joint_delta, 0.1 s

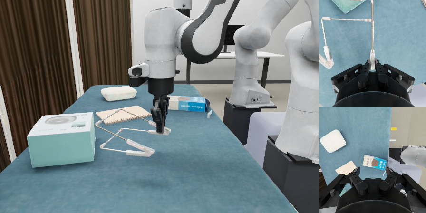R joints 0 -40 0 -153 0 113 45, 336 -250 303, 1 0 -100, -100 0 -1, 85. L joints -2 5 3 -147 -3 151 -24, 447 257 87, -1 -3 -100, -28 -96 3, 13. Camera 467 909 360, -2 -95 -31, -100 2 0

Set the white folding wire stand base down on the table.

L530533499538484498396487
